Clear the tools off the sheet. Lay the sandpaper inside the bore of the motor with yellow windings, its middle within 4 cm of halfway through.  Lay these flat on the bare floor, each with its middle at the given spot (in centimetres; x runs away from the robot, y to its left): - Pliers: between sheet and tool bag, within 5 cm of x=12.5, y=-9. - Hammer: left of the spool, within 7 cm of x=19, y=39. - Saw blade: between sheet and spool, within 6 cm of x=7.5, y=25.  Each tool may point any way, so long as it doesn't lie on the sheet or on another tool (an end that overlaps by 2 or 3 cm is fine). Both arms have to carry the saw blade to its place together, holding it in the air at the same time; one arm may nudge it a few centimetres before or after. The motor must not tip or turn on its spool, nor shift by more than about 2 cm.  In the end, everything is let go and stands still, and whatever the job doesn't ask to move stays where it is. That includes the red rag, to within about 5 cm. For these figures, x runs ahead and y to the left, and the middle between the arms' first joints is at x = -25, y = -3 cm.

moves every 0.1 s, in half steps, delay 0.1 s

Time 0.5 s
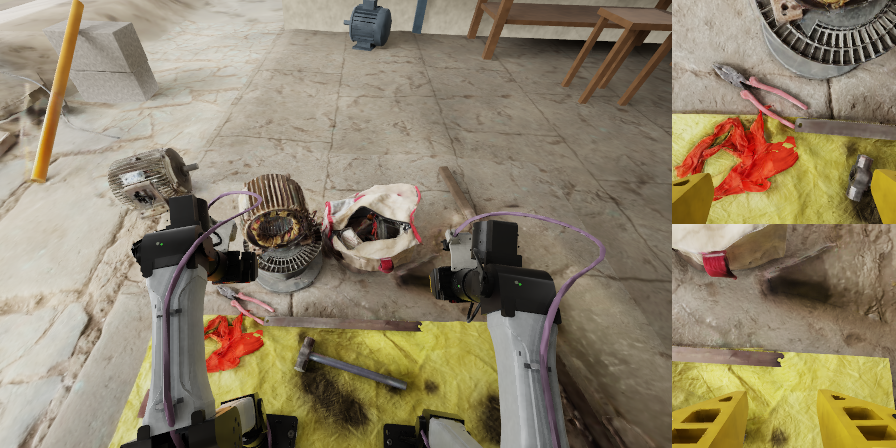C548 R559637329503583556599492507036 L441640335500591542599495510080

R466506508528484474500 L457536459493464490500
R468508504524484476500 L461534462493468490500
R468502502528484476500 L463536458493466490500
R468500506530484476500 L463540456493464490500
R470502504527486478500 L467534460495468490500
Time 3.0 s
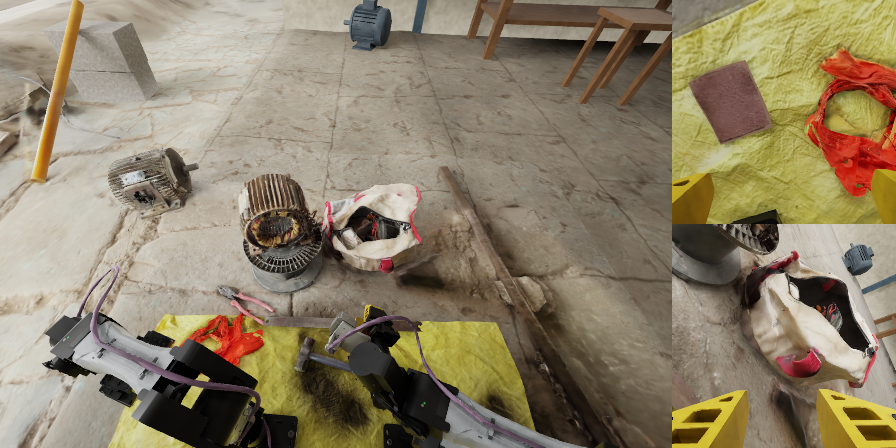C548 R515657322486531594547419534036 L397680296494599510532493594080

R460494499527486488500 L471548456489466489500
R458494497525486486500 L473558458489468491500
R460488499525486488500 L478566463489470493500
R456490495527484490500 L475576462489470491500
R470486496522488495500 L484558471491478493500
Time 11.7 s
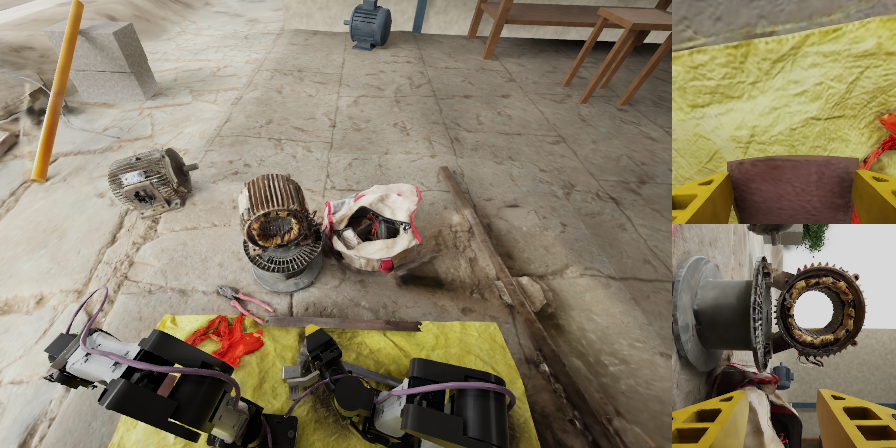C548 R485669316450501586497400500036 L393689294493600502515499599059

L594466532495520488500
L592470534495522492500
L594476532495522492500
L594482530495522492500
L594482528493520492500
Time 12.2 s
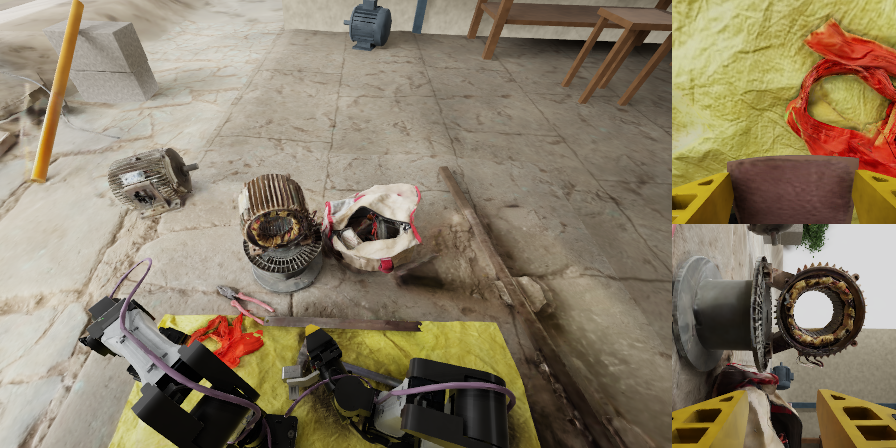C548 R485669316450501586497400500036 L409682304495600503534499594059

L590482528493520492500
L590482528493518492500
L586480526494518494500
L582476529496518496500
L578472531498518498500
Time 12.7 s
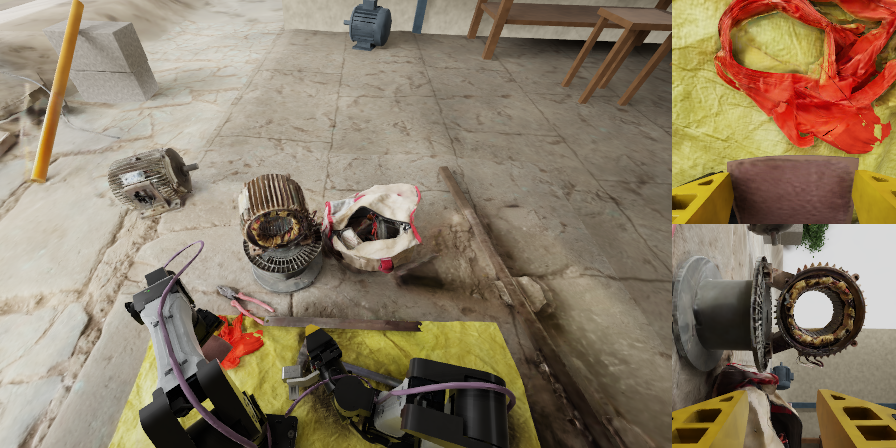C548 R485669316450501586497400500036 L425680312499600501551499586059

L576468533498518498500
L574468533498516498500
L574470533498516498500
L574476533496516498500
L574478531494518498500
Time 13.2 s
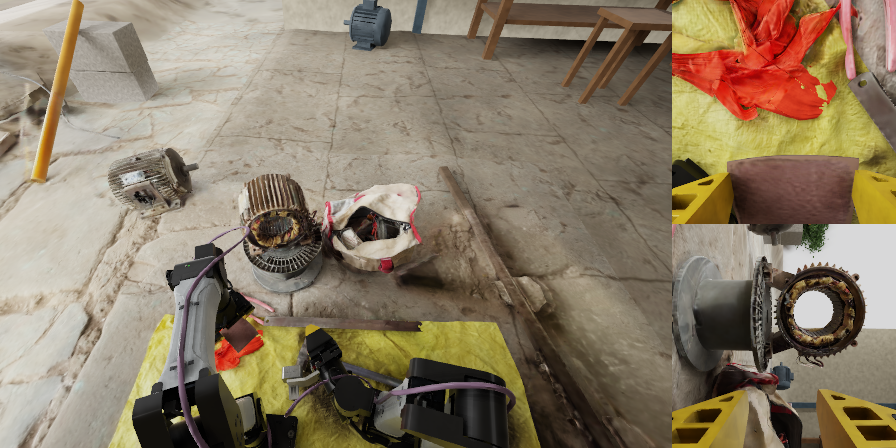C548 R485669316450501586497400500036 L442674323499600503568498573059

L576480529494516498500
L576480529494516498500
L576480525494516498500
L576482521494514498500
L571486515494512498500
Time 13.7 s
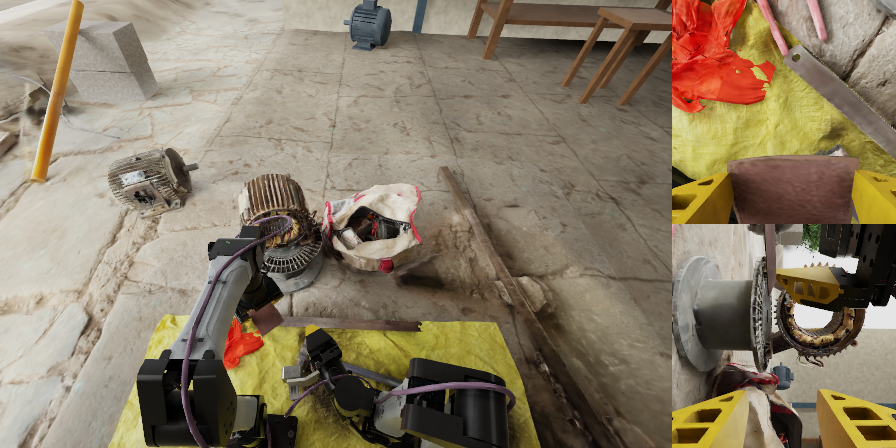C548 R485669316450501586497400500036 L458671332500600503580499560059

L563488510494510498500
L551490507494508500500
L536492502494504500500
L530494498
L524496494494500500500
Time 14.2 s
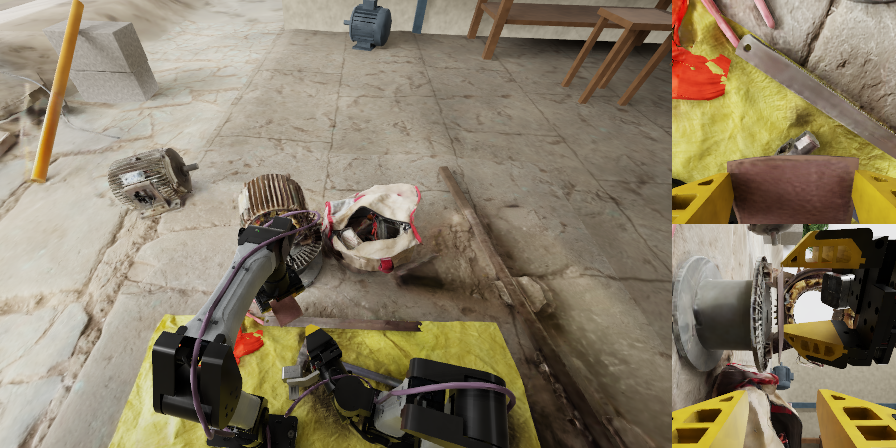C548 R485669316450501586497400500036 L468669335500600502585499553059

L522496495496502500500
L520494495
L520494497496502500500
L520494497
L520496497494502500500
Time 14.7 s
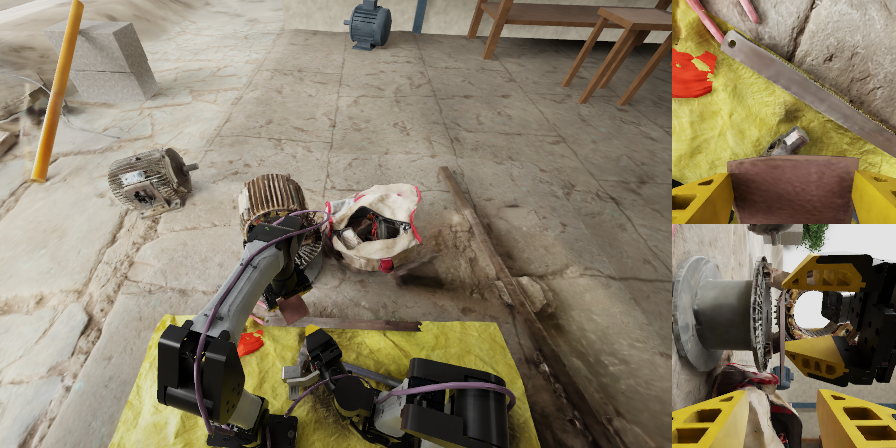C548 R485669316450501586497400500036 L473669336500600502586499551059

L514498493
L510496493
L503496492
L503496492
L503498490
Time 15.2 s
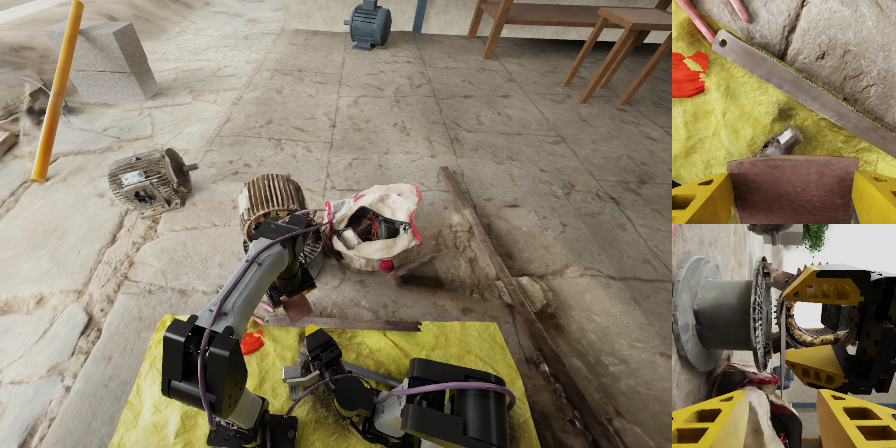C548 R485669316450501586497400500036 L474669337500600502587499550059

L501498490
L501498490
L502498494
L502500496
hold
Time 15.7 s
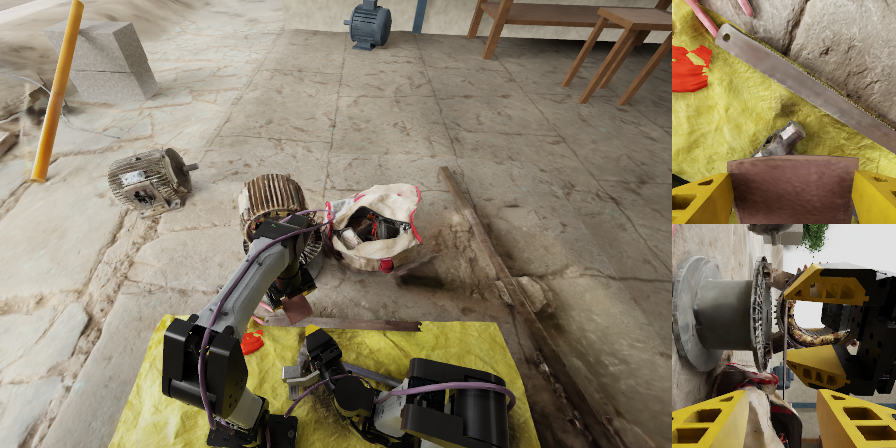C548 R485669316450501586497400500036 L474669335500600500586500551059

hold
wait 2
R491498515
R480498529
R473496542
R467494544
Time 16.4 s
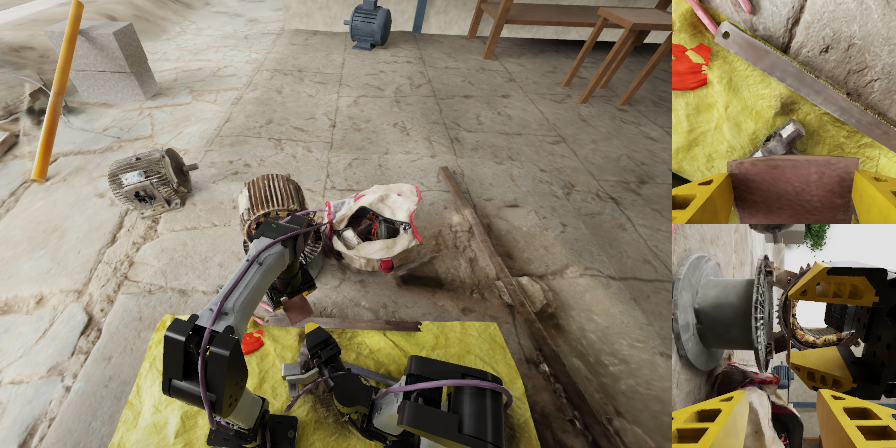C548 R484670319451502587496400500036 L474669335500600500586500551059

R474492528500498502464
R481494513500496500464
R488494503500496500486
R490494503
R490490503
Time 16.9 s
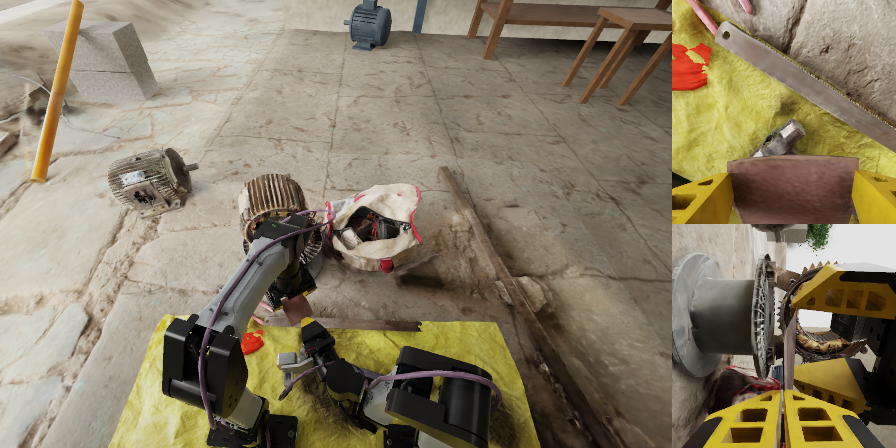C548 R481670323451503587495400501001 L474669335500600500586500551059

R492490503
R492488503 L500500500500500500519
R494488502 L500500500500500500519
R496490502 L500500500500500500512
R502494502
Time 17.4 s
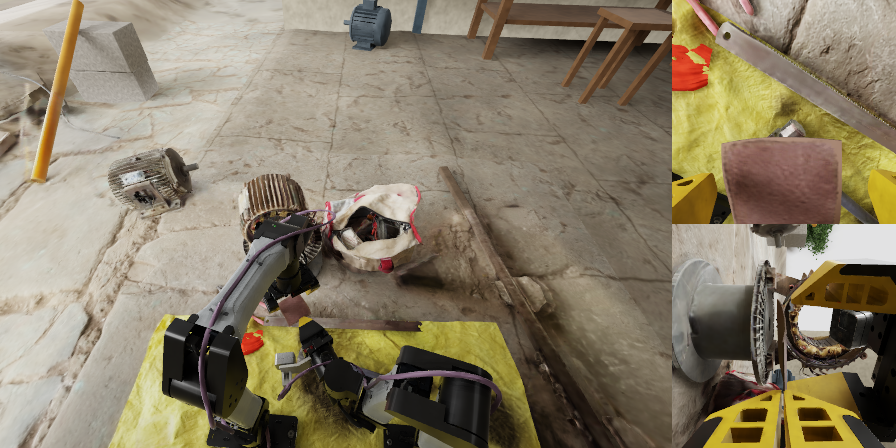C548 R480670323449503586496400501001 L474669335500600500586500551077

R504496502
R504496500
R504496500 L488478503508498503500
R504496500 L474454504514496507500
L444458506513490507500
L418468507510486505500
L400486505504482504500
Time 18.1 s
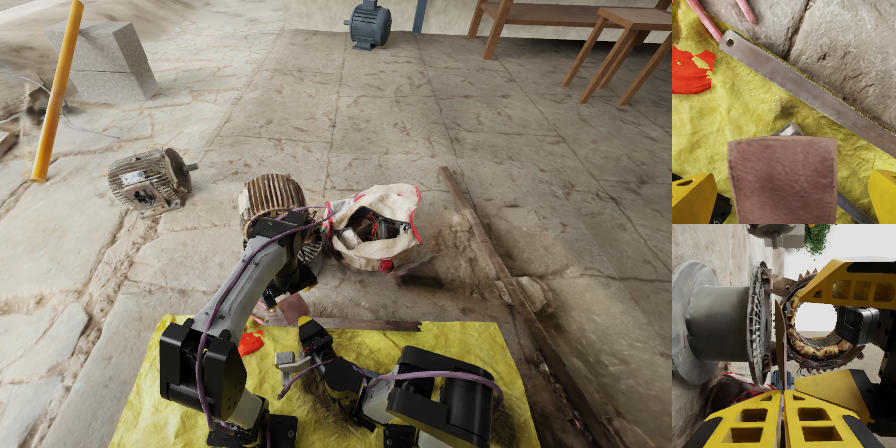C548 R480669323449502586497400500001 L470665337500600504584498555077

L400498503500486504500
L404502500498490502500
L408506498498492502500
R495494514498504500499 L410508500498492500500
R488486529496508498499 L412512502496492500500
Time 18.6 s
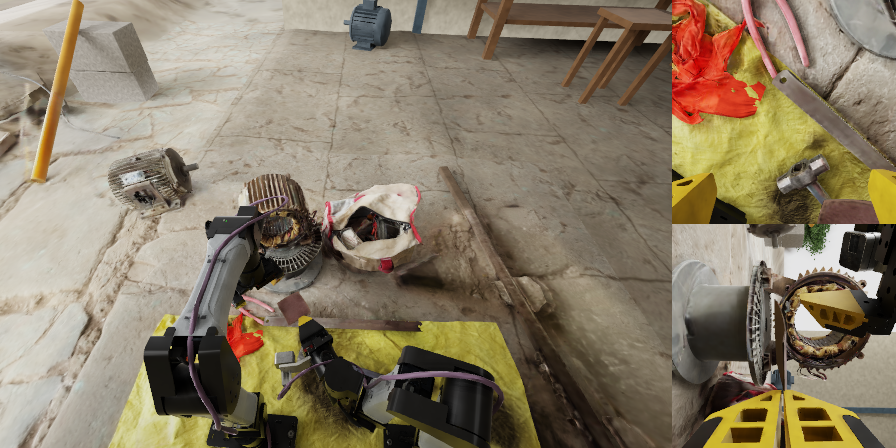C548 R480669323449502586496400500001 L450665338498600504575499566077

R483478543496510498499 L414514506496492498500
R478470556494512498499 L415514512498492498500
R476476562492514495499 L413510520502490496500
R472478564489514493499 L413508524504490496500
R472480566487514493499 L418520529503490492468
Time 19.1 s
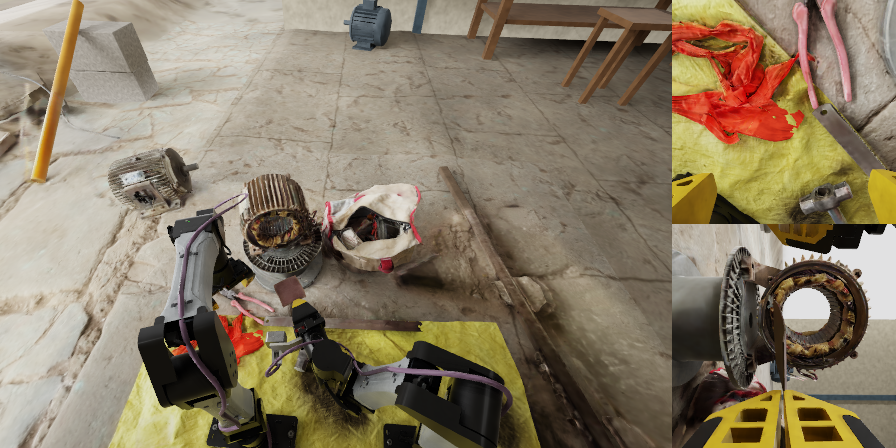C548 R475661334457502590498400501001 L431668339500600498566501575077

R472482568487516491499 L424530535503490488468
R474488568485516491499 L430536537503488484484
R472492568485516489499 L443546546505488478500
R471502570483516487499 L453552549504488474500
R472508568483514487499 L465554550504490474500
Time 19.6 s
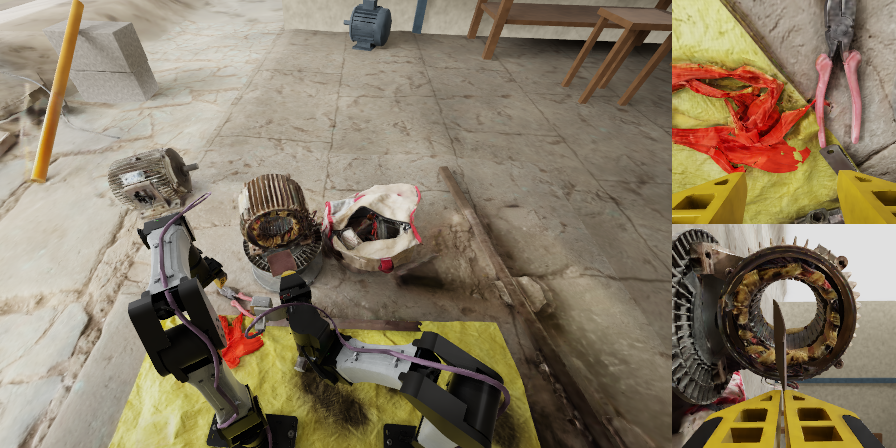C548 R470651346465504594499400504001 L419676344510599496558497581046

R478512558483512487499 L477560552506490476500
R481516547485512489499 L485562551507492478500
R483518541487510489499 L487566553507490478500
R488522529489508491499 L492568555507492482500
R495526518491504493499 L495564548507492487500
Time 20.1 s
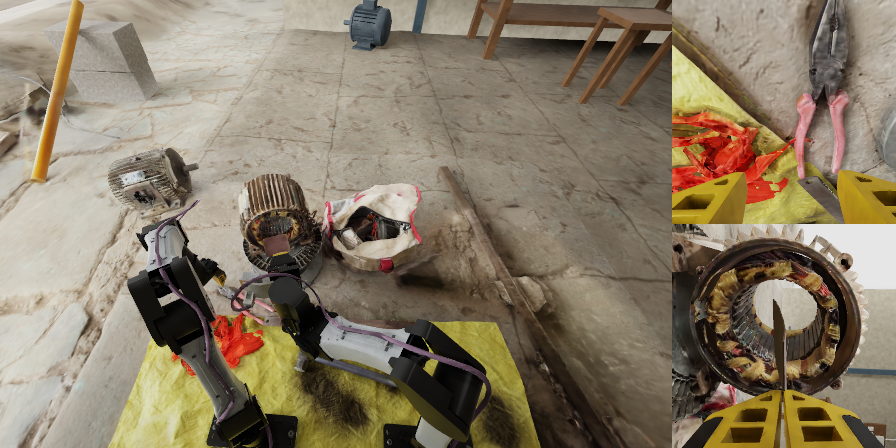C548 R466647356472510595496401509001 L415691353526597496553490584046

R499528510492504495499 L501554540507494491500
R497524510494502496499 L501542538508494495500
R497520510 L498532530506494496500
R495518510 L502528526504496498500
R495514508 L504524524
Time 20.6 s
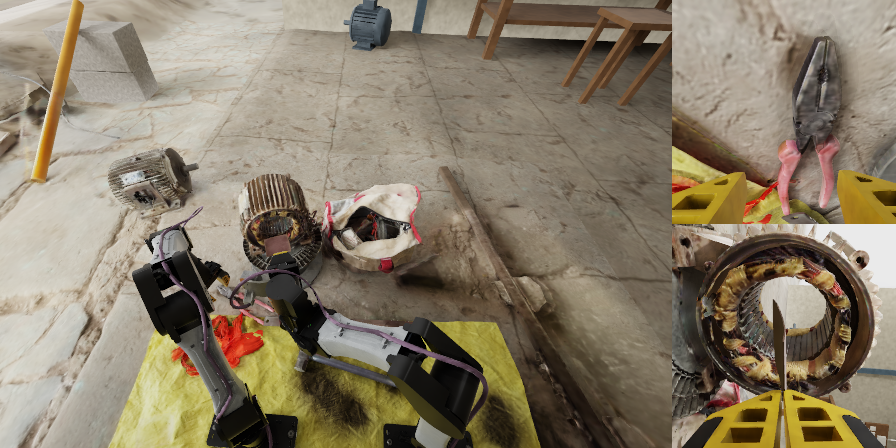C548 R466649357474513596494401512001 L414701358531595498549486586046

R496510504 L505520522
L505520520
L503520516
L503520514
L505520514
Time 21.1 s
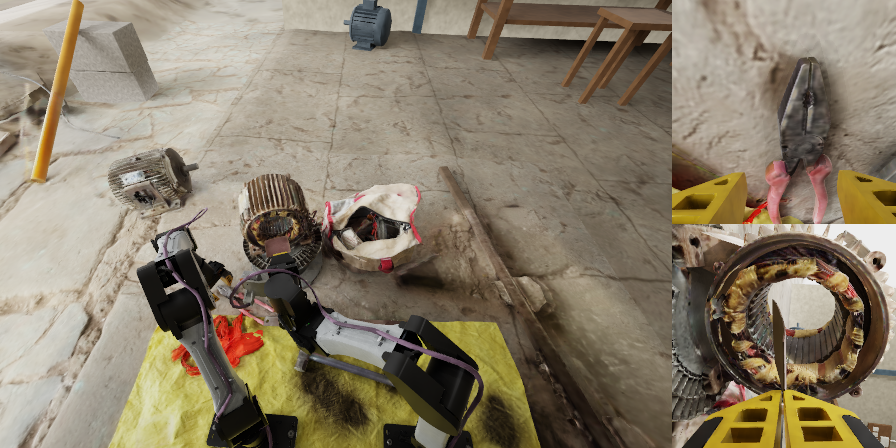C548 R465650358474515595494401513001 L415704361530595499549486586046

L505518512
L505514510
L504510506
L502506504
L504506504
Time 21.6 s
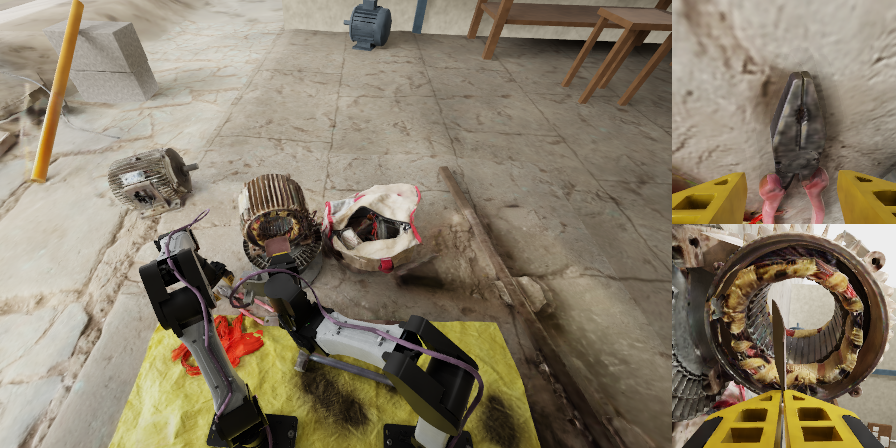C548 R465650358474515595494401513001 L415706362530595499549486586046

L504506504
L504506502
L502506502
L502504500
hold
hold
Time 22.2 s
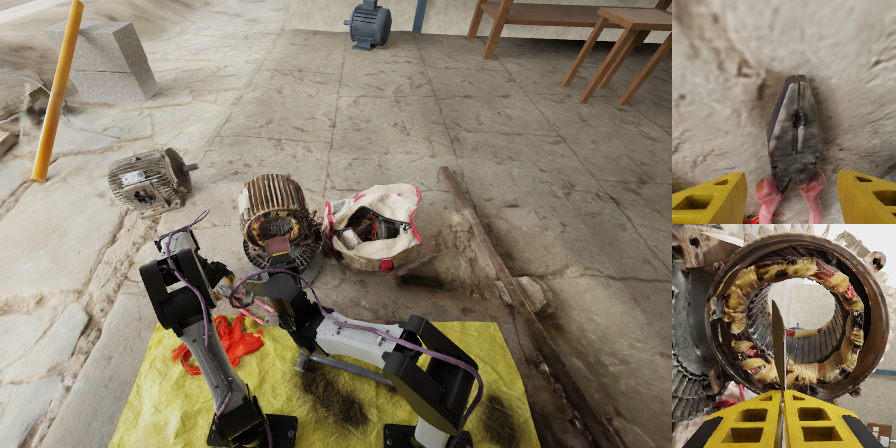C548 R465650358474515595494401513001 L415707362531595500548485586046

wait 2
R496494524
R491488551
R489490571
R487498573496498496500
R482510563491496493500
